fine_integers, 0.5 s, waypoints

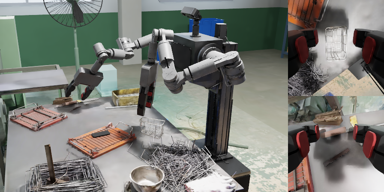R 685 -512 79, 37 -57 -74, -92 -12 -36, 106. L 355 71 151, 9 -9 -99, -70 -71 0, 106. Camera 949 1676 859, -32 -88 -34, -94 34 0
68493,-51177,7927,19794,-19698,10630,10596,35454,7134,15077,28603,-11674,1879,10600

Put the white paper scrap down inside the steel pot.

68587,-51076,6061,19779,-19705,10582,10600,35564,6971,15261,28653,-11782,1770,10600
